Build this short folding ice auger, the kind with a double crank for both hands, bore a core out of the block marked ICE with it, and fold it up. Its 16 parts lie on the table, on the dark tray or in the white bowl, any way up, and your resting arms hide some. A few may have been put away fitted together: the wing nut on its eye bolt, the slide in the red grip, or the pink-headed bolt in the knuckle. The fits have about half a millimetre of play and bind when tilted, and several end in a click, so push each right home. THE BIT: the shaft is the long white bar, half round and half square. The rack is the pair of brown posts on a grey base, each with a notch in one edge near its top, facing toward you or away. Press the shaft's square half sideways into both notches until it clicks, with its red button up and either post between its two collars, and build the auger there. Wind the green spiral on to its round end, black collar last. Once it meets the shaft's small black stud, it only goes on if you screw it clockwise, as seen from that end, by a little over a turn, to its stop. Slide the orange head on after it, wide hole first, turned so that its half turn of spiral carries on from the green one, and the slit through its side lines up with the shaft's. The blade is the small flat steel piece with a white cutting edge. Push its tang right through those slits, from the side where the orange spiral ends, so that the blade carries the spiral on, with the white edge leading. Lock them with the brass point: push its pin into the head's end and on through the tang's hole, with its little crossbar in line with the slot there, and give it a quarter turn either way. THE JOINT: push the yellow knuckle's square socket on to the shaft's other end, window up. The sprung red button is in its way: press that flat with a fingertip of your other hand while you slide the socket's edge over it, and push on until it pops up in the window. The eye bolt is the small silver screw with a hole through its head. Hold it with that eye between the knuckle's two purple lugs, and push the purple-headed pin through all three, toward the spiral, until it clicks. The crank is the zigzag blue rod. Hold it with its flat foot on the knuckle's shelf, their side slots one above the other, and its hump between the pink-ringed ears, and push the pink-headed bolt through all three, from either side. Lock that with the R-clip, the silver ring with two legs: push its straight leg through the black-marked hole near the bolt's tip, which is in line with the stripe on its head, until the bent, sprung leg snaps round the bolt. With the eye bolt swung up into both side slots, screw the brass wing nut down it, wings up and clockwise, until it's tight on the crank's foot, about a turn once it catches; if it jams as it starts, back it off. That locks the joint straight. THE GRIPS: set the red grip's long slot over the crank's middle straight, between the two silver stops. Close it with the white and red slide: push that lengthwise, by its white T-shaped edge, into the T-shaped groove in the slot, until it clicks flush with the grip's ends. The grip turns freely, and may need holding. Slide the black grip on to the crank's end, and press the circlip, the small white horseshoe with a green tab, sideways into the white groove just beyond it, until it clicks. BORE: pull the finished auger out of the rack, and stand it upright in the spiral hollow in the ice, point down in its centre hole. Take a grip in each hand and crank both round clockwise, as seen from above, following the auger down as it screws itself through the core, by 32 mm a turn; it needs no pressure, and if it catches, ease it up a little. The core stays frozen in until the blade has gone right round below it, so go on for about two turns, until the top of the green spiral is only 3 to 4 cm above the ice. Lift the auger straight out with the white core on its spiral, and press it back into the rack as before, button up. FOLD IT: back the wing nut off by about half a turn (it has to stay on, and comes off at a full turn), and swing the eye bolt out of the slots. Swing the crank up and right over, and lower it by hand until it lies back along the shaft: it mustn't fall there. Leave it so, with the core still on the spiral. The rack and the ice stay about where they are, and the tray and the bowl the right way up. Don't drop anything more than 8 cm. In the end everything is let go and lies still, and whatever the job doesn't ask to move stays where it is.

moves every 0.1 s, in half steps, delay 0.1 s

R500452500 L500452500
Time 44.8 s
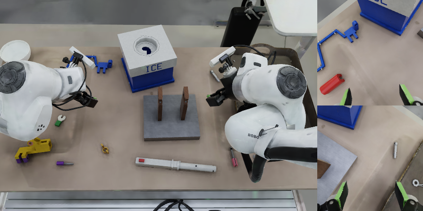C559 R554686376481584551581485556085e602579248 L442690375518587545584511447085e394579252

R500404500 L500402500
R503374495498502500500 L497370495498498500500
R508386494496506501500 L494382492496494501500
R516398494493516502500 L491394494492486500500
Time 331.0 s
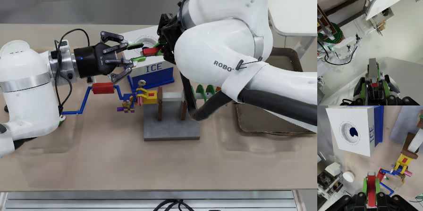C559 R503639377458585531525543413014e595579257 L494635372595506529476457587029e387579258

hold
hold
hold
hold
L500500500500500498471
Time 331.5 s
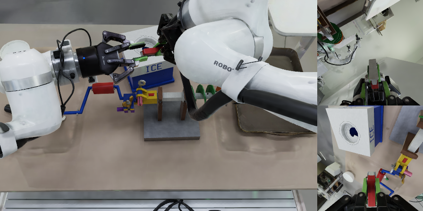C559 R503639377458585531525543413014e595579257 L494635372595506530476457587029e388579258

L500500500500500498471
L500500500500500500474
L500500500500500500484
L500500500500500500487
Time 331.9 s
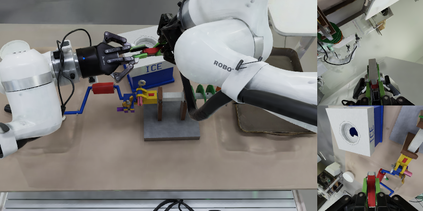C559 R503639377458585531525543413014e595579257 L494634372595505530475457587013e388579258

L500500500500500500487
L500500500500500500487
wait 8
R500500500500500500514
R498500500500500500507
R498500500500500500513
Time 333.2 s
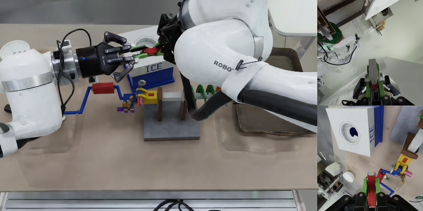C559 R503639377458585531525543413018e595579257 L494634372595505530475457587013e388579258

R498500500500500500505
R510478492500500500505
R525454483
R535440475
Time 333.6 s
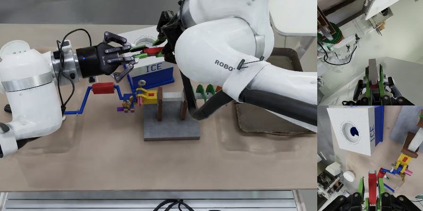C559 R504637377458585531524544413027e595579255 L494635372595505530475457587013e388579258

R533444475
R515474487
R503494497
R498506501
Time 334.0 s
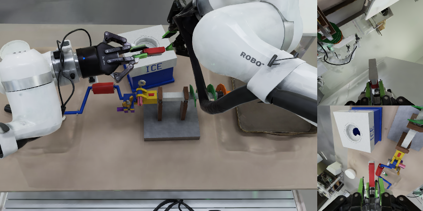C559 R509628373458585531524543413027e598579249 L494635372595505530475457587013e388579258

hold
hold
hold
L462488468511502505490
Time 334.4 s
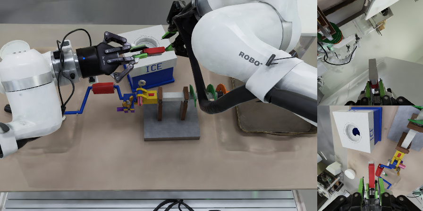C559 R509628373458585531525543413027e598579250 L494635372595505530475457587013e386579257

L426474439523504508490
L404474428538506513490
L418490439553510521490
L439506463556512522490
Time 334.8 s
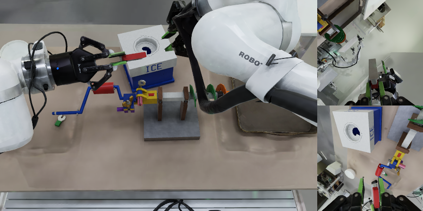C559 R509628373458585531525543413027e598579250 L478630360596507527485431571013e374582243

L443506470557512520490
L446512477557512518490
L449512480557512518490
R463534499490506498506 L454518485557514518490
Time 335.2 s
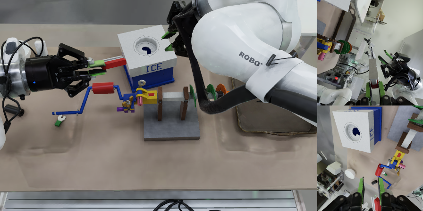C559 R509628373458585531525543413027e596579252 L467632356597511523502406534013e369585235

R428566501479510495506 L456520487557514518490
R405584508475512492511 L455522491558514516490
R417574513477514492507 L456522494558514514490
R421570504477514492509 L456526496558516514490
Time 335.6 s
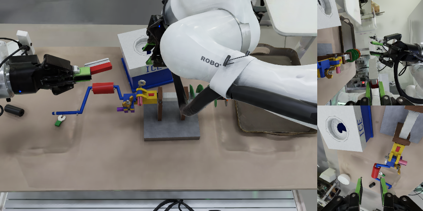C559 R495642373462590521519530406037e591580263 L459636354597514519515401495013e368586233

R415572502478514490500 L457530498558516514490
R414576508478514490500 L456534504556516514490
R416576508478514489500 L457536506557516512490
R416574507478514489500 L456540510559518512490
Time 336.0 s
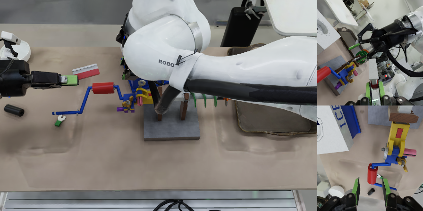C559 R475661373470595507509510401043e580588284 L448643354597517514522419446013e367586236

R416572507479514487500 L456542512559518512490
R451540507489508493500 L453550515557518510490
R488508507 L451554517557520510490
R512488501 L447568524557520510490
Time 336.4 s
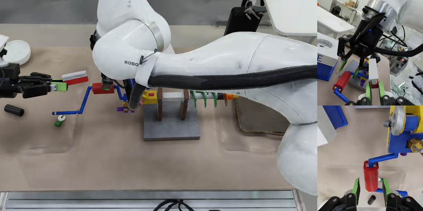C559 R464670374475597500503501400043e571597296 L438654357597521510518454413013e370584246

R505498497 L445572532558520508490
R498508500 L441584539550518506490
R499504504 L440588543544516506490
L445588548532512504490
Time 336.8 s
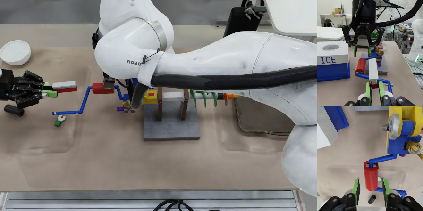C559 R464670374475597500503500400043e572596295 L427669363597523506509488401013e379582265

L447590549522510501490
L488578542515506499490e606558639
L523566534507502498490e552546583
L557530518
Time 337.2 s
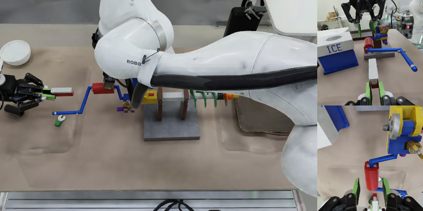C559 R464670374475597500503501400043e572596295 L421686371597524503503501400013e404589294

L562508507
L555498503
L547498503
L522496503
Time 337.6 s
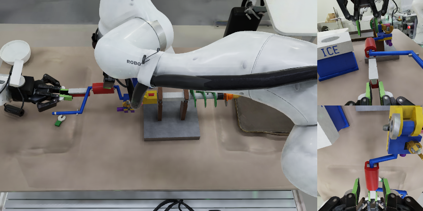C559 R464670374475597500503501400043e572596295 L433688372597524503503502400013e406589294

L506498501
hold
hold
hold
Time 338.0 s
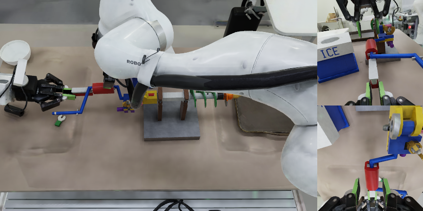C559 R464670374475597500503501400043e572596295 L435688373597524504503502400013e406589293

hold
R496520499
R492534498
R490540500
R494528501
R498518500
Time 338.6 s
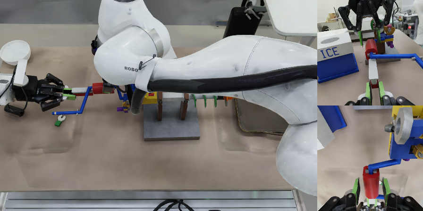C559 R463676373475597499503500400043e570597296 L435688373597524504504502400013e406589293

R496516499
R496514501
R496514501
R498512501
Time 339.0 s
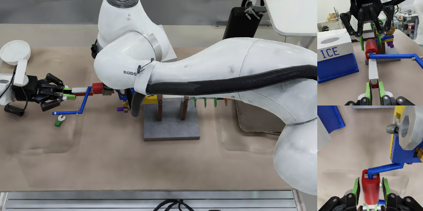C559 R462679373475597500503500400043e570598297 L435688373597524504504502400013e406589293

R496514499
R498514500
R498508501
hold
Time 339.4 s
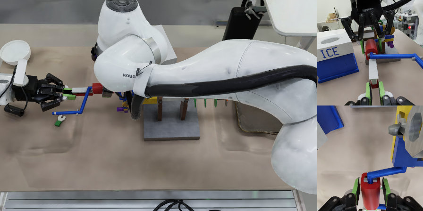C559 R462682373475597500503500400043e569599297 L435688373597524504504502400013e406589293

hold
hold
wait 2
R500500500498500500460
R500500500498500500460
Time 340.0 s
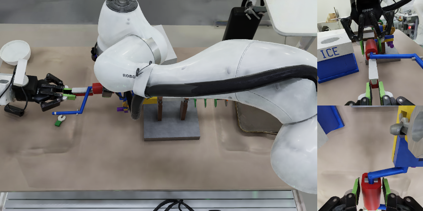C559 R462682374475597500503500400042e569599298 L435688373597524504504502400013e406589293

R500500500500500500460
R500498498500500500469
R500500498500500500469
R502500499500500500469
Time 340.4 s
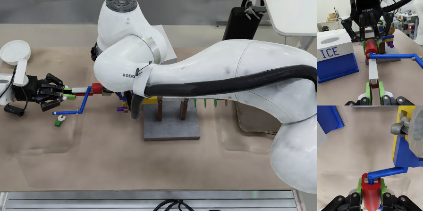C559 R462682374475597499503500400031e569599298 L435688373597524504504502400013e406589293

hold
hold
hold
hold
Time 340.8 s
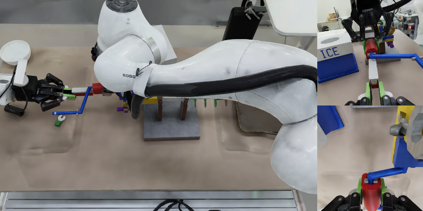C559 R462682373475597499503500400031e569599298 L435688373597524504504502400013e406589293

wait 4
L504498499498500501490
L509494498
L513496499
L509498496
L507500496
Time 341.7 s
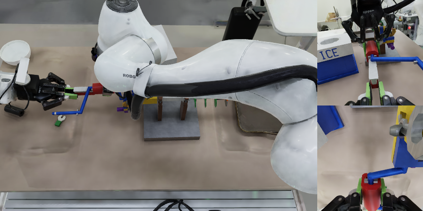C559 R462682373475597499503500400031e569599298 L437687373597524504503501400013e406588292

L509498498
L510500500
L510500500
L506500499
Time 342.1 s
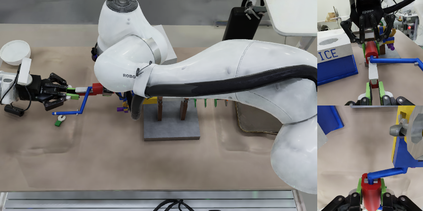C559 R462682373475597499503500400031e569599298 L438687373597524503503501400013e406588292

hold
hold
hold
hold
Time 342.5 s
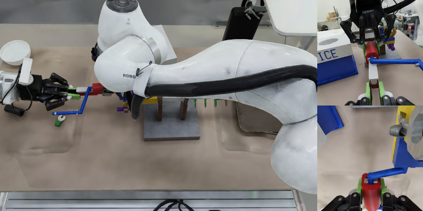C559 R462682373475597499503500400031e569599298 L439687373597524504504501400013e406588291

hold
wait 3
L513500499
L523500499
L531500501
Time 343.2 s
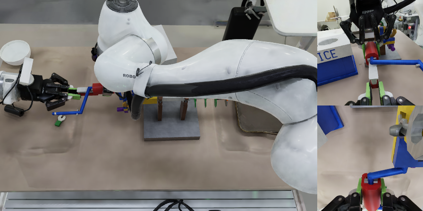C559 R462682373475597499503500400031e569599298 L440687372597525504504501400013e406587291

L529500501
L527500500
L529500501
L527500500
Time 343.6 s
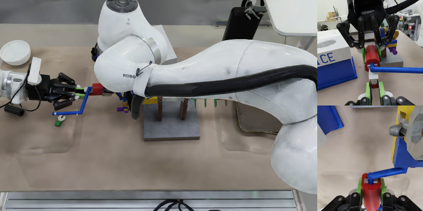C559 R462682373475597499503500400031e569599298 L446687373597525504504501400013e407587289

L525500500
L518500500
L510500500
L510500500
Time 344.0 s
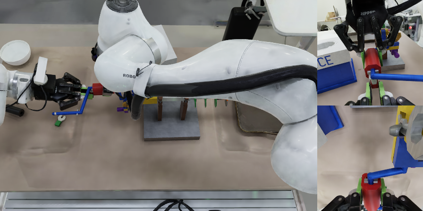C559 R462682373475597499503500400031e569599298 L450687373597525504504501400013e407586288

L515500499
L518500500
L518500500
L508500500
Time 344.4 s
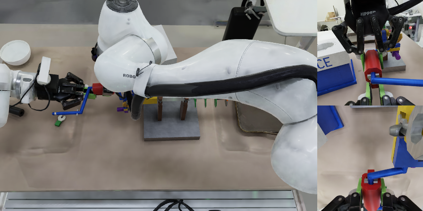C559 R462682373475597499503500400031e569599298 L452687373597525504504501400013e408586288

L504500499
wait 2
L504500499
L508500500
L506500499
L506500499
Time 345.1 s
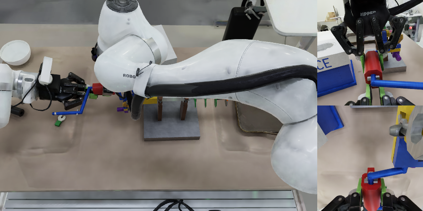C559 R462682373475597499503500400031e569599298 L453687373597525504504501400013e408586288

L504500499
L504500499
L504500499
L504500499
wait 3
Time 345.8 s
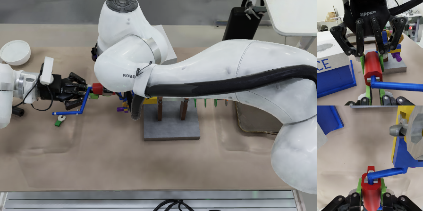C559 R462682373475597499503500400031e569599298 L454687373597524504504501400013e408586288

hold
L498500500
L496500499
L494500499
L492500498
L494500499
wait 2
